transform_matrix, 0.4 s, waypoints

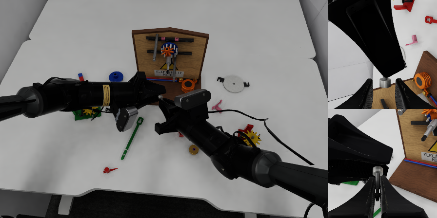R 322 -13 196, 67 67 -32, 60 -74 -30, 4. L 347 5 203, 36 -85 -38, -10 37 -92, 23. Camera 16 -43 702, 50 5 -87, 10 -99 0
right matrix: 0.437 0.598 0.671 0.322 -0.013 -0.742 0.670 -0.013 0.899 -0.301 -0.317 0.196; gripper: 0.004
left matrix: -0.928 -0.095 0.360 0.347 -0.369 0.369 -0.853 0.005 -0.051 -0.924 -0.378 0.203; gripper: 0.023

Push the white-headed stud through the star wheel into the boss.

right matrix: 0.435 0.599 0.673 0.322 -0.015 -0.742 0.670 -0.013 0.900 -0.301 -0.314 0.197; gripper: 0.019
left matrix: -0.927 -0.095 0.363 0.347 -0.371 0.372 -0.851 0.005 -0.054 -0.923 -0.380 0.203; gripper: 0.000
